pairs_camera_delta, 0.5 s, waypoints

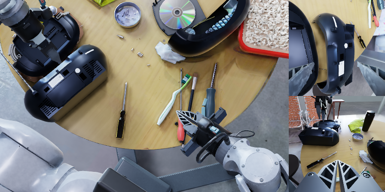R 89 45 882, -62 -48 62, 70 -70 16, 0. L -263 -114 982, 36 55 75, 57 51 -65, 83. Camera 1080, 0 -22 -98

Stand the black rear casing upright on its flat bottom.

R: position x=-11 y=-2 z=+0 rotation rx=+0.2 ry=-0.3 rz=-0.7 | L: position x=-7 y=+3 z=+2 rotation rx=-0.4 ry=-0.4 rz=+0.1
